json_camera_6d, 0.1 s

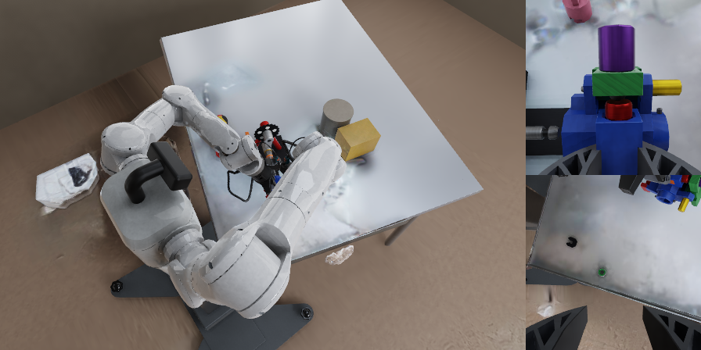R 87 83 950, -15 44 88, 79 -48 38, 39. L 41 31 1212, 43 36 83, 23 84 -49, 25. Camera 1199, 0 -51 -86
{"right": {"position": [0.087, 0.083, 0.950], "rotation": [-0.592, -0.756, 0.281, 0.792, -0.481, 0.376], "gripper": 0.039}, "left": {"position": [0.041, 0.031, 1.212], "rotation": [0.875, -0.399, -0.275, 0.230, 0.841, -0.489], "gripper": 0.025}}

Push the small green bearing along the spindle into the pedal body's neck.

{"right": {"position": [0.087, 0.083, 0.950], "rotation": [-0.592, -0.756, 0.279, 0.792, -0.481, 0.376], "gripper": 0.040}, "left": {"position": [0.041, 0.029, 1.212], "rotation": [0.874, -0.398, -0.278, 0.227, 0.841, -0.492], "gripper": 0.000}}
